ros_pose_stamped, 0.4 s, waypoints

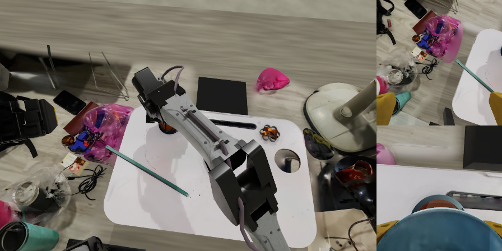R 426 117 53, 37 2 -93, 8 -100 1, 75. L 240 356 312, 44 15 -89, 33 -94 1, 94. Camera 90 15 696, 43 5 -90, 12 -99 0
right_pose: {position: {x: 0.4264, y: 0.1168, z: 0.0533}, orientation: {x: -0.981, y: -0.042, z: -0.189, w: 0.004}}
right_gripper: {position: 0.0753}
left_pose: {position: {x: 0.2395, y: 0.3563, z: 0.3119}, orientation: {x: -0.958, y: -0.163, z: -0.234, w: 0.036}}
left_gripper: {position: 0.0940}

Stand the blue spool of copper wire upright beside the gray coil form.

right_pose: {position: {x: 0.4218, y: 0.0956, z: 0.1162}, orientation: {x: -0.980, y: -0.040, z: -0.194, w: -0.001}}
right_gripper: {position: 0.0347}
left_pose: {position: {x: 0.2397, y: 0.3564, z: 0.3118}, orientation: {x: -0.958, y: -0.162, z: -0.234, w: 0.035}}
